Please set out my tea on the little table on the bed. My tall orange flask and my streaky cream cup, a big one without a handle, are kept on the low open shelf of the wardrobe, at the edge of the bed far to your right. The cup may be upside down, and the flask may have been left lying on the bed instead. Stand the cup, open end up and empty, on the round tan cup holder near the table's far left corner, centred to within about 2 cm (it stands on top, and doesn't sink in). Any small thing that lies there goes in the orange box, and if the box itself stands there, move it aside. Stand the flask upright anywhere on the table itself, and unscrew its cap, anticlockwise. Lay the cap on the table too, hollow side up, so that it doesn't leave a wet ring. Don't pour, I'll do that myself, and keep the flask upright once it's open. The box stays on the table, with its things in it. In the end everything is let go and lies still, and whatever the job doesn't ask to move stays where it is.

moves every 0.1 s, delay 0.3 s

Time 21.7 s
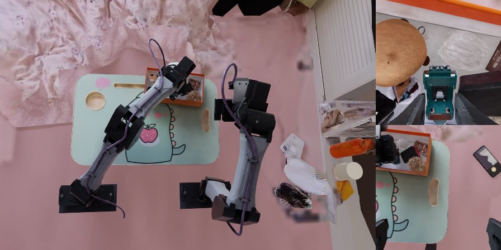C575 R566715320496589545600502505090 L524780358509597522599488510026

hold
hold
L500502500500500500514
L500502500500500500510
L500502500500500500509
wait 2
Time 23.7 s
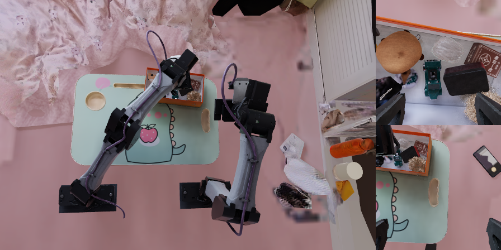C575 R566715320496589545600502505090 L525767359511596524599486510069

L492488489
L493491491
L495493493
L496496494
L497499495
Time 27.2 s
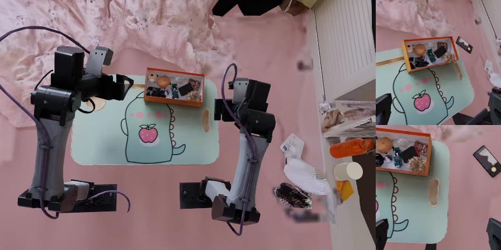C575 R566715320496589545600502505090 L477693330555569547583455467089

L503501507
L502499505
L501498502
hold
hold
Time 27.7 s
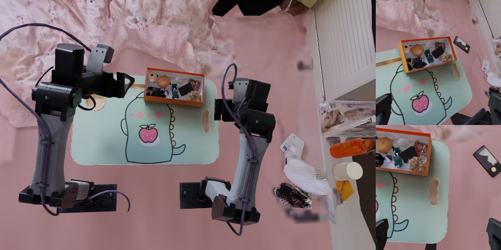C575 R566715320496589545600502505090 L478694332557568546582453467089

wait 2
R504502499501501502500
R508504497502502504500
R517507493504503508500
R523508490508503511500
R527507487513504514500
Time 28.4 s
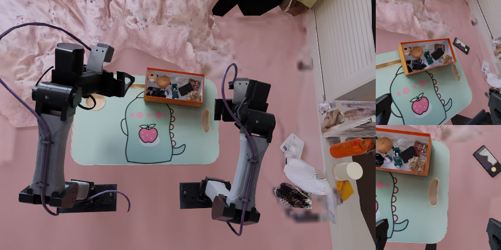C575 R566715320496589545600502504090 L478693333558567546582453466089

R526505487517502515500
R514500493516499511500
R510496496518497509500
R507494497518497507500
R510494494518499507500
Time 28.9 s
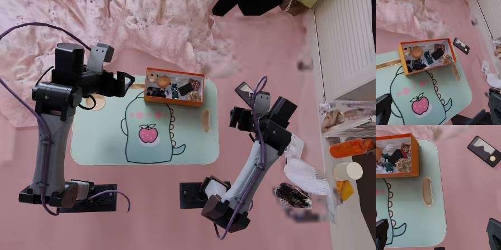C575 R581721314491585551598517489090 L478693333558567546582453466089

R505494497514498504500
R502493499514497503500
R501493499513497502500
R502493497512498502500
R502493497511499502500
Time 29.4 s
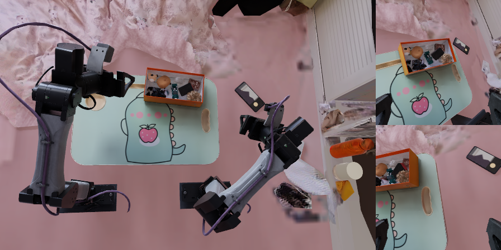C575 R588722311487575565595527488090 L478693333558567546582453466089

R500494498510498502500
R497494500509498502500
R497494499508498501500
R498494499509498501500
R499494498508499501500
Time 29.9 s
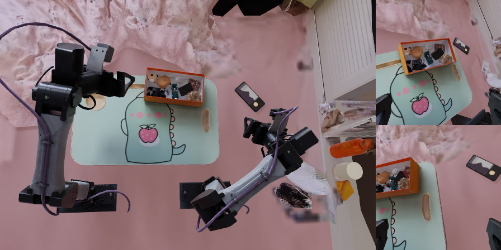C575 R591722309487569571594530488090 L478693333558567546582453466089

R497495500507498501500
R495495501505497501500
R494495502505497501500
R494495501504498501500
R494496501504498501500
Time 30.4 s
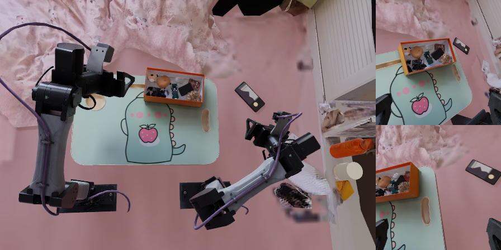C575 R593722308487565575594532488090 L478693333558567546582453466089

R494496501504498501500
R495496501503499501500
R497497501
hold
hold
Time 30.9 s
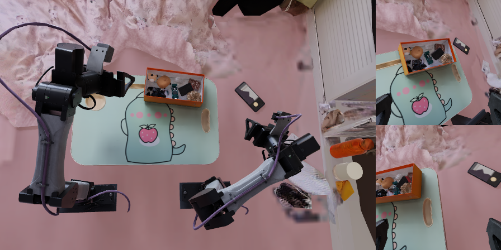C575 R591721308486563576594532491090 L478693333558567546582453466089

hold
R504501500
R513501503500502499500
R528501506501504498500
R546502509502506497500
R564502511503508495500
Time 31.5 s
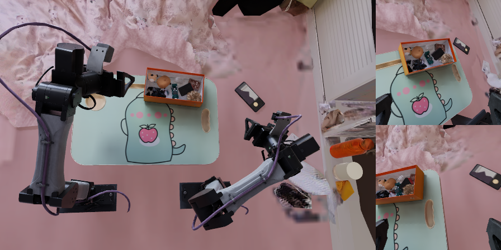C575 R591720308486562577594533491090 L478693333558567546582453466089

R580501512505510492500
R593502510506511490500
R605506505507513488500
R614512498507514487500
R619519490506515486500
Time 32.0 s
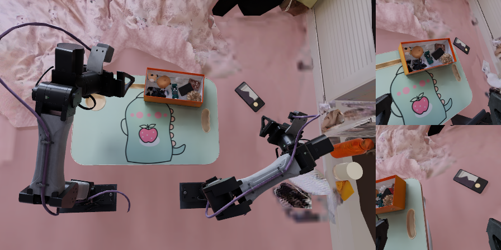C575 R611725311494561579593532483090 L478693333557567546582453466089

R622525481506516485500
R622532471506516483500
R619538460506516483500
R613544451505516482500
R605548444504516482500
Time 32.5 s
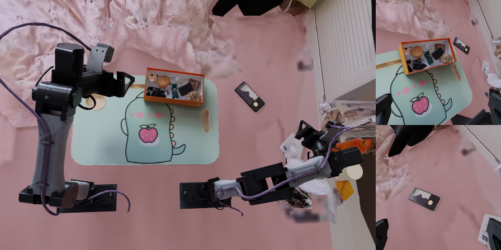C575 R654737308516556582591525465090 L478693333557567546582453466089

R593551440503515482500
R581552438502514482500
R568552437502513483500
R556550439501512484500
R545546443500511485500
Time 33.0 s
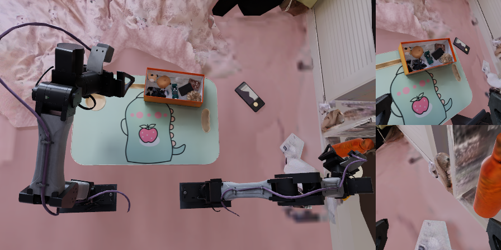C575 R696764284544547577582514445090 L478693333557567546582453466089

R536540450500510486500
R527533459500508488500
R521524469499506490500
R516515480499504492500
R512506490499502494500
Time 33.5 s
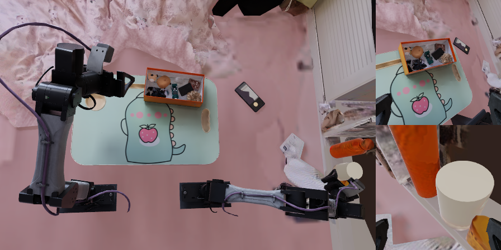C575 R710784262559540570575506434090 L478693333557567546582453466089

R510502497500501495500
R508502499500501497500
R507505499
R506507499
R505507499
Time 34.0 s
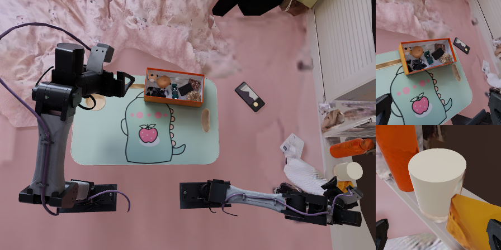C575 R714788256564536568573501432090 L478693333557567546582453466089

R504507499
R502506500
R502503499
R502500499
R502499498
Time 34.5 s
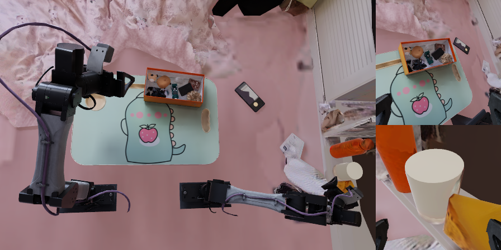C575 R714789256564535568573500431090 L478693333557567546582453466089

hold
hold
hold
hold
hold
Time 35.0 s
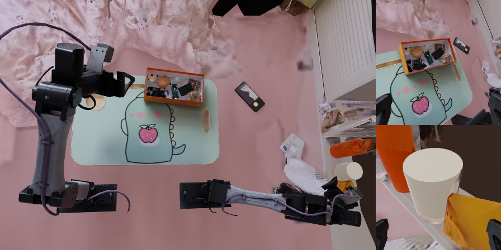C575 R715789256565535568572500431090 L478693333557567546582453466089

hold
R499500501 L498501499501501502500
R498500501 L496502499501502504500
R496499501 L492506496503506508500
R494499500 L488508495504509511500
R490498500 L483511494506512515500
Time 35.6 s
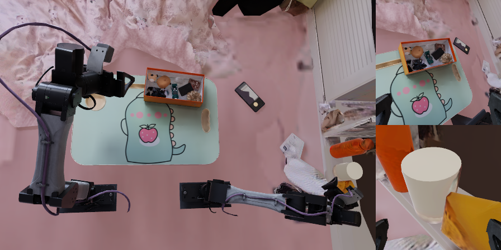C575 R715789256565535567572500431090 L478693333557568546582454466089

R488497501 L479512493507515518500
R488492501 L478514493508517520500
R491484500 L478514493508519521500
R492477499499500496500 L477516493508519521500
R494472498499500495500 L476516493507520521500
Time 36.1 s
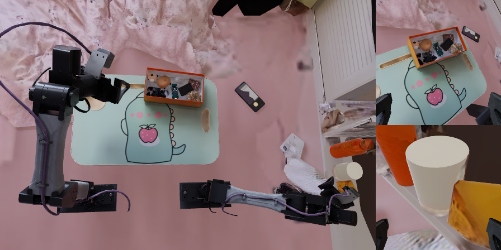C575 R712794256564537568572503431090 L473697330553574543583467456089

R494470500498501495493 L476516493507520521500
R494471503498503495493 L476517493506520521500
R492475509498506496500 L476518493506520521500
R492477515498509496500 L475519492505520521500
R493477522498513496500 L474518490505520521500
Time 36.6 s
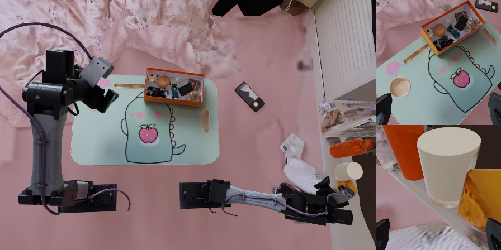C575 R708794257564538567571504430085 L466701326543581540576491436089

R496475528498515495500 L474515489505521521500
R500473529499517493500 L474513488505521521500
R503470525499519491500 L475513488505521521500
R506470521500520489500 L474514488504521521500
R508470519501520488500 L474513488503521521500
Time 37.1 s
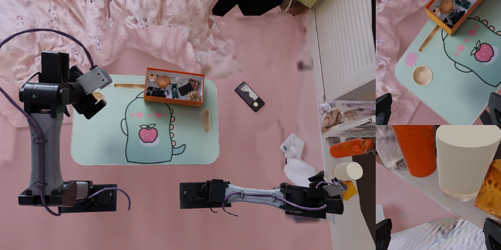C575 R701795264570541558563504422083 L457707324531588536560512421089

R511470520502520486500 L474512489503521521500
R510470520503520485500 L474512489502521521500
R508474521504520485500 L473511489501521520500
R505481521504520487500 L473510490502520520500
R502489511504516491500 L480507493501515515500
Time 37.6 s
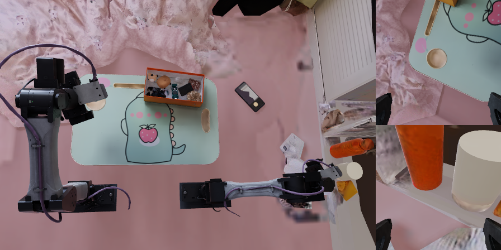C575 R701793276582537543547499412083 L448711320518592535534528410089

R499496507504515493500 L483507493500515514500
R499498505503514494500 L484505496501514513500
R499497506503514494500 L483507495500513513500
R499497504502510495500 L487505496500509509500
R499494507502508495500 L488503497500508508500
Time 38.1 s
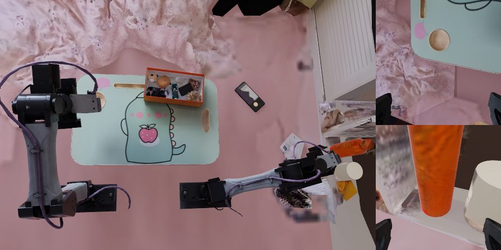C575 R702788287592525530532497405083 L441714317506594534509533406089

R501492505503508494500 L489503498500507507500
R502492504503508494500 L489504497500507507500
R501493507502507494500 L490504496500507507500
R500494506502506495500 L492503497500506506500
R500494505502506495500 L492503497499505505500
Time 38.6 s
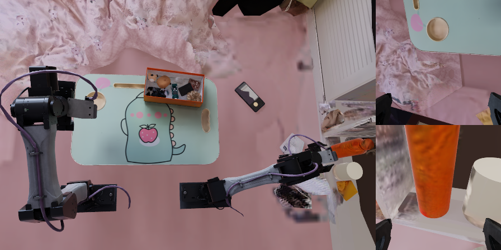C575 R702789289596521521521498402083 L437715316500594534495534406089

R501494505502506495500 L491504498499505505500
R501494503502505496500 L493504498499504504500
R500494502502503497500 L495504498499503503500
R499494500501502497500 L497502498
R500495499501502497500 L497502498
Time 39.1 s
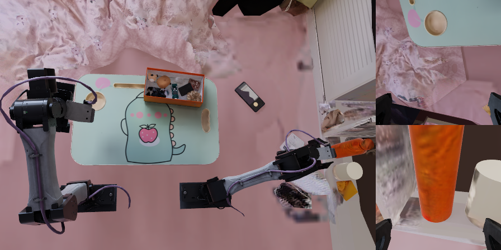C575 R702788292597517515516498401083 L434716315496594534487533407089

R500495500501501498500 L498502498
R499496500 L498503498
R499496501 L498502499
R499497501 L498501499
R499498501
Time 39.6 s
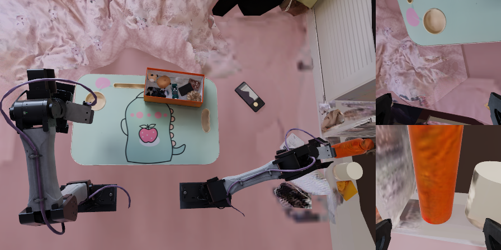C575 R702788292598516514514499401083 L434716315495594534484533407089

hold
hold
hold
hold
R502501500
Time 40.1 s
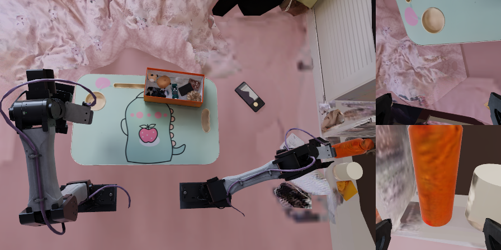C575 R702787292598515513514499401083 L433716314495594534484533407089

R505501501
R513501502
R521502503
R528505503
R529511502500500502500
R529516501499499504500
R528518502499499505500
R528517500499499505500
R527516498499499505500
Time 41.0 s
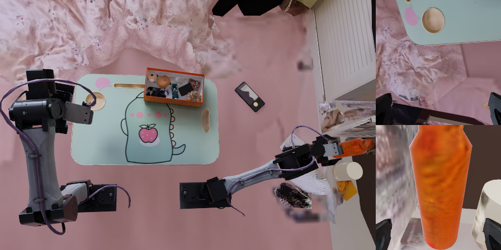C575 R711784296599510514514500401083 L433716314495594534484533407089

R519515497498499505500
R516515497498499505500
R515515497498499505500
R515513498499499504500
R512512497499499504500
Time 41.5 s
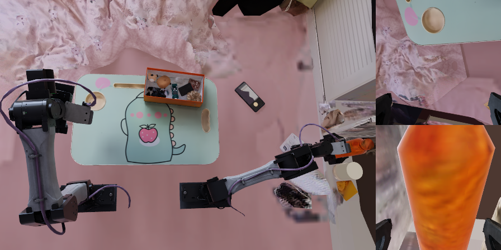C575 R720786297599510513513500401083 L433716314495594534484533407089

R510512496499499504500
R511512496499499503500
R512511496499499503500
R509511496499499503500
R508510496499498503500
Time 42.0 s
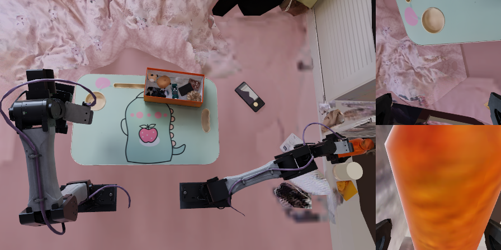C575 R724787298598512513513500401083 L433716314495594534484532407089

R507509497499498503500
R507509497499498503500
R505509497499499503500
R503508497499499503500
R503508496499499503500
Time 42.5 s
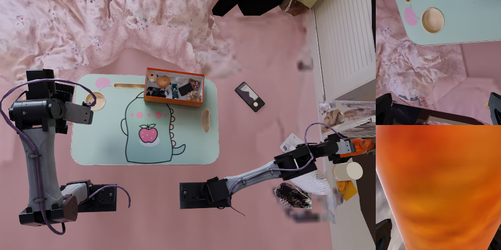C575 R727788298598512513513500401083 L433716314495594533484532407089

R503508496499499502460
R503507496499499502460
R502507499499498502460
R500507499499499502460
R500507498499499502460
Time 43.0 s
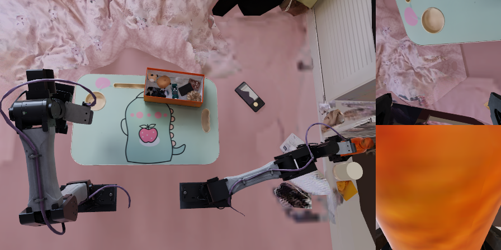C575 R728788298598512513513500401069 L433716314495594534484532407089

R499507498
R499507498
R499507498
R499507498
R499506498
